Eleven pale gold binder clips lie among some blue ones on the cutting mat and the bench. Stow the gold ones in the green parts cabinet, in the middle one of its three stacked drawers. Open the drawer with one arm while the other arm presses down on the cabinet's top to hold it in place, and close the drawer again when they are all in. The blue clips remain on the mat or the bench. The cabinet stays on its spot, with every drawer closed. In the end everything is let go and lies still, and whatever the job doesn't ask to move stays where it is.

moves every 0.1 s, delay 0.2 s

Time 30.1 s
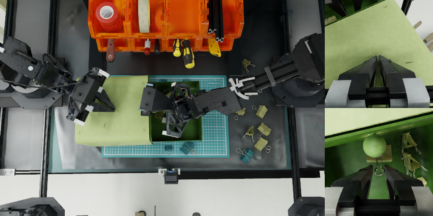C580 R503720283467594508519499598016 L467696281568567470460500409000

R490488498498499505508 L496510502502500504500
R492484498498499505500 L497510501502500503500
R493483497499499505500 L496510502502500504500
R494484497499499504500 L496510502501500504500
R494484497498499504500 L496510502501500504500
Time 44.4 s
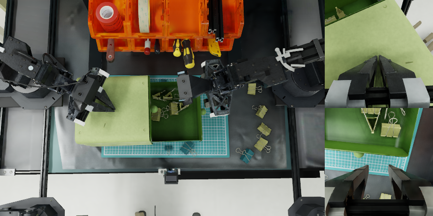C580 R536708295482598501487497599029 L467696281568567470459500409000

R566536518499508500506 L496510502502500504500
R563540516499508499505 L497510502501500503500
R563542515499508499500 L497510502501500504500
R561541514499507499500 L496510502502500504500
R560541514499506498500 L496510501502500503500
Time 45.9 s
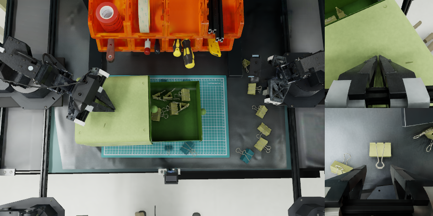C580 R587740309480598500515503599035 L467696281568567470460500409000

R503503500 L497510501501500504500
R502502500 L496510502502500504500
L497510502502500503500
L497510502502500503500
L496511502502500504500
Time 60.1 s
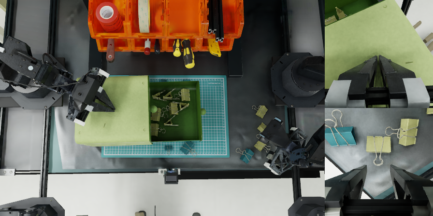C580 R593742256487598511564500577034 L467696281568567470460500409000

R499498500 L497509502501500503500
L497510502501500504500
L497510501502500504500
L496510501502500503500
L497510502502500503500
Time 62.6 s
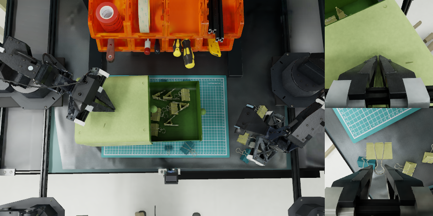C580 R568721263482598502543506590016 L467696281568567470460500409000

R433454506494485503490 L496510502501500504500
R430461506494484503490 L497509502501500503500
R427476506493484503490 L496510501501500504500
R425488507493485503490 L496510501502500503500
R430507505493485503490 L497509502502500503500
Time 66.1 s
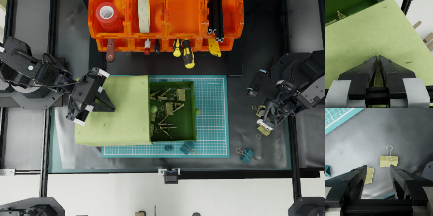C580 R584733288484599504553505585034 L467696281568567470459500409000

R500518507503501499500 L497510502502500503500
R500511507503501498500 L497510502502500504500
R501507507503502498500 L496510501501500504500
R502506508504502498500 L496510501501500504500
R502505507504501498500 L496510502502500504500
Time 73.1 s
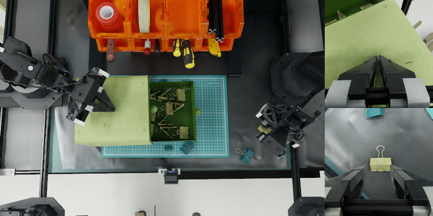C580 R590739269488598484426502567034 L467696281568567470460500409000

R501507504503500498500 L496510501502500503500
R501506504503501498500 L497510502502500503500
R501505503 L497511501502500504500
R500503502 L497510502501500504500
R500503502 L497510502502500503500
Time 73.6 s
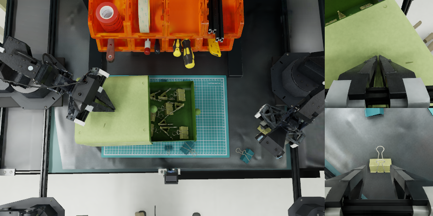C580 R590741270489598486426501567034 L467696281568567470460500409000

R500502502 L497509502502500503500
L496510501501500504500
L497509502501500503500
L497510502501500504500
L497509501501500503500
R496510498499499500500 L496510502502500503500
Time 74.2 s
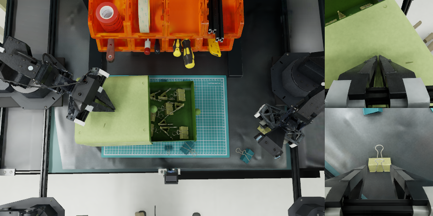C580 R590741270490599487426501568034 L467696281568567470460500409000

R492521496500498500500 L497510502502500503500
R494518497500498500472 L497510502502500503500
R497509499500499500472 L496510502501500504500
R500502501500499500485 L496510502501500504500
R501502501500499500492 L497509501502500503500
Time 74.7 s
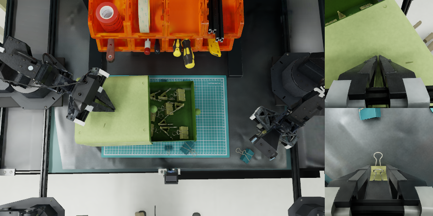C580 R588746269490599487426501567018 L467696281568567470459500409000

R500501501500499500492 L497509501501500503500
R501501501500500500492 L497510502501499504500
R499486502500501500490 L497510502502500504500
R497471503500503500490 L496510501502500503500
R477452501500509500490 L496510501501500504500
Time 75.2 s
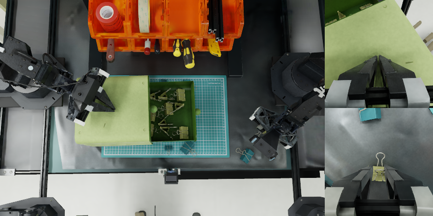C580 R588746269490599487425501567015 L467696281568567470459500409000

R458440497499513501490 L497510502502500504500
R443437498498516501490 L496510502501500504500
R438438498498517501490 L497510502502500503500
R433443500499517501490 L496510501502500503500
R431447500499516501490 L497510502501500504500
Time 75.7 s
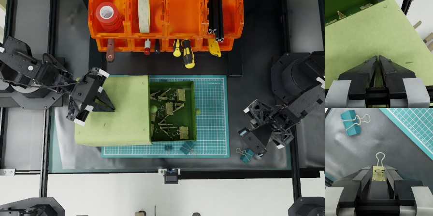C580 R574727271489599490437501578015 L467696281568567470460500409000

R427451501499516501490 L497510502501500504500
R425454502499516501490 L496510501501500504500
R423460504499516501490 L496510501502500503500
R420464505499516502490 L496510502502500504500
R422476509499517502490 L497510502502500503500
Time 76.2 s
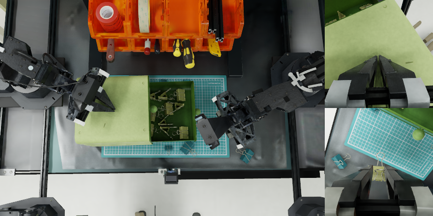C580 R543708272488599493459501591015 L467696281568567470459500409000

R425484511499517502490 L497510502501500504500
R446505515499517502490 L496510502501500504500
R467519517499517503490 L497509501502500503500
R489530513499514503490 L497510502502500503500
R502537508500511503490 L496510502502500504500
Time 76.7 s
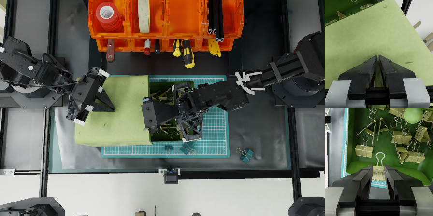C580 R513707278488599497484501599015 L467696281568567470459500409000

R506531503500506502490 L496510502502500504500
R504521500499503503490 L497510502501500504500
R502507498499500503514 L497510502501500504500
R501498497500500503509 L496510501501500504500
R500493497500500502505 L496510501502500503500
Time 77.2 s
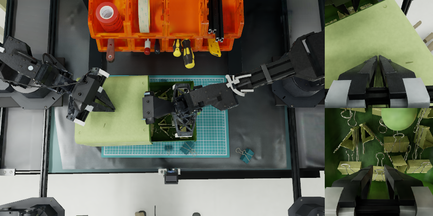C580 R513723281487599498496501600016 L467696281568567470459500409000

R499491497 L497510502502500503500
R499491497 L497510502502500503500
R499489497 L497510502501500504500
R500477497499500504500 L497510502501500504500
R501464497499500507500 L496510501502500503500
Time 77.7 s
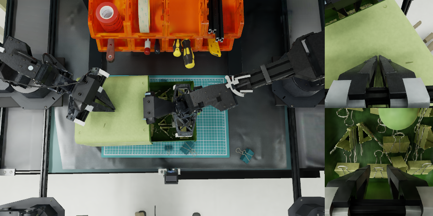C580 R513724282488599499497500600023 L467696281568567470459500409000

R515452498498499512505 L497510502502500503500
R528446500498499517505 L496510502502500504500
R540462503498499518513 L496510502502500504500
R545479507499499518510 L496510501501500504500
R538508508499499518511 L497510502501500504500
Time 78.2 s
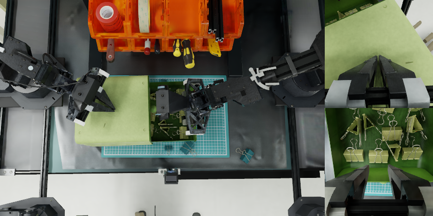C580 R520710282474596498497501600030 L467696281568567470460500409000

R530527508499499518507 L497510501502500504500
R515539505499499517500 L496510501502500503500
R504541503500498517500 L496510501502500504500
R497535500500497514500 L497509502501500503500
R495530498501497510500 L496510502501500504500
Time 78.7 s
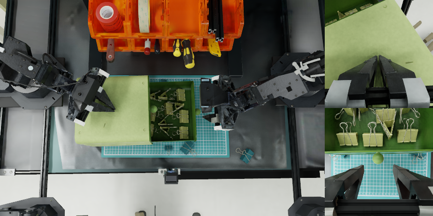C580 R532715286448586498499502600043 L467696281568567470460500409000

R497520497502497505500 L497510502501500504500
R500513498502497501500 L497509501502500503500
R501508499502498499500 L496510501502500503500
R501507499 L496510501502500503500
R501506500 L497510501501500504500
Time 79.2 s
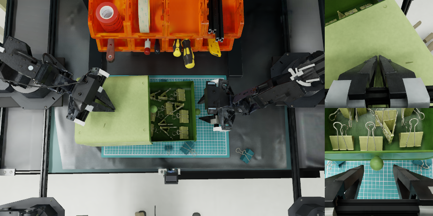C580 R530723286438578497498502600043 L467696281568567470460500409000

R501506500 L497510501501500504500
R501504500 L497510502501500504500
R501503499 L497510502502500503500
L496510501502500503500
L496510502502500504500
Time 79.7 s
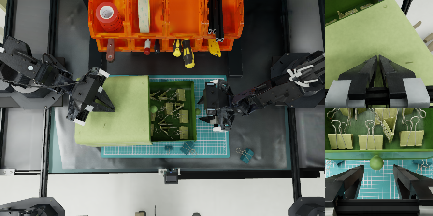C580 R530724286439579498498501600043 L467696281568567470460500409000

L496510502501500504500
L497510502501500504500
L496510501502500504500
L496510501502500503500
L496510501502500504500
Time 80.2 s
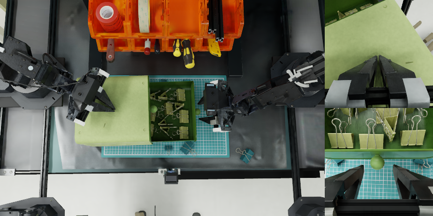C580 R531724285439579498497501600043 L467696281568567470460500409000

L497510502501500504500
L497510502501500504500
R493499500 L497510502501500504500
R487500500 L496510501502500503500
R482498499 L497510502502500503500
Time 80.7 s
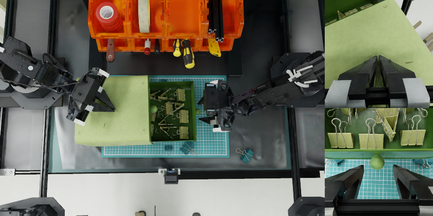C580 R531725285439579498497501600043 L467696281568567470460500409000

R479496500 L497510502502500503500
R469495501 L497510501501500504500
R461495501 L497509501501500503500
R452494500 L496510501502500503500
R447495500 L497510501502500503500
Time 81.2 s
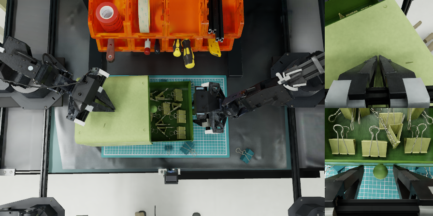C580 R523726284440580497495500600043 L467696281568567470460500408000

R444493501498502502500 L497510502502500504500
R444492501498502502500 L497510502501500504500
R452492501498502502500 L497510502501500504500
R459492501498502502500 L496510501501500504500
R471491502498502502500 L497510502502500503500
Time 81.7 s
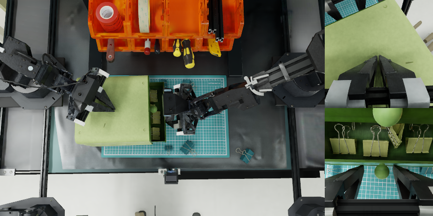C580 R502726283440580497495500600043 L467696281568567470460500408000

R479491504 L497509501502500503500
R484491503 L497510502502500503500
R485490503 L497510502501500504500
R489490504 L497510502501500504500
R491489505 L496510501501500504500
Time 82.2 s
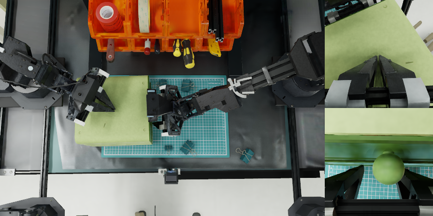C580 R493726282441580497495500600043 L467696281568567470460500409000

R497487504499501503500 L496506502502500503500
R503485503499501503500 L496502502502500503500
R517481503499501503507 L493491503502500503523
R531475503499501503507 L490481504501500503523
R536473501498500504509 L488473505500500502539
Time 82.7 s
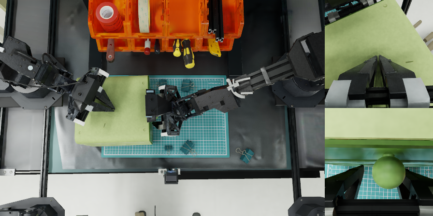C580 R494727283442581498496500600045 L466696282567568470460500409003

R536475500498500504505 L487466506499500499525
R526481502498500503500 L490468505499500497524
R516486504498500503500 L494474505499499497513
R507491504 L498483503499499497507
R502490502 L501486502499500497500
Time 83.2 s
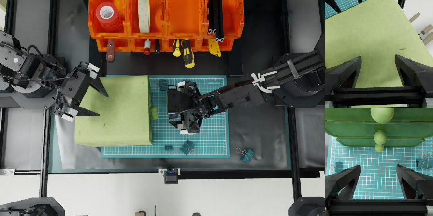C580 R507721284441580498496500600054 L460690284563572471459499409053

R500490502 L502488501499500497500
R500490502 L503488501499499497500
R499490502 L503488501499499497500
R499491502 L503488501499499497500
R499493501 L502491500
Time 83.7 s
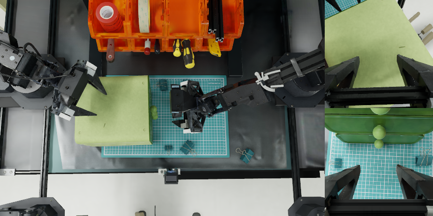C580 R509721284440580497496500600054 L459689284563572471459499409056

R499496500 L502495501
R500498502 L501497501
L500499500
hold
hold
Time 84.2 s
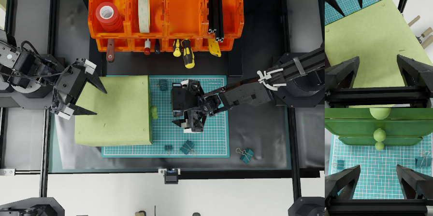C580 R509719284439579496496501600054 L460686284565571471460499408056

hold
hold
hold
hold
hold
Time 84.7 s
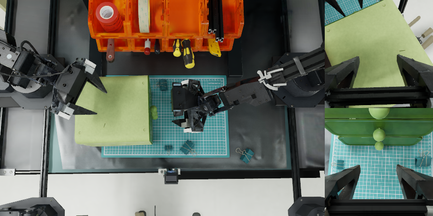C580 R509719284439579497496501600054 L460686284565570471460499408056

hold
hold
hold
hold
hold
